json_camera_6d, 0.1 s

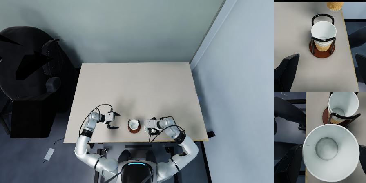R 80 244 854, -56 38 74, 0 -89 45, 71. L -131 206 872, 82 29 50, -2 88 -47, 81. Camera 1053, -1 -46 -89
{"right": {"position": [0.080, 0.244, 0.854], "rotation": [-0.831, -0.250, -0.497, -0.004, -0.891, 0.455], "gripper": 0.071}, "left": {"position": [-0.131, 0.206, 0.872], "rotation": [0.576, -0.372, -0.728, -0.022, 0.883, -0.469], "gripper": 0.081}}

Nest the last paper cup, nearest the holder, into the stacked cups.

{"right": {"position": [0.077, 0.237, 0.843], "rotation": [-0.825, -0.273, -0.496, 0.011, -0.884, 0.468], "gripper": 0.069}, "left": {"position": [-0.131, 0.206, 0.872], "rotation": [0.575, -0.373, -0.728, -0.022, 0.883, -0.469], "gripper": 0.081}}
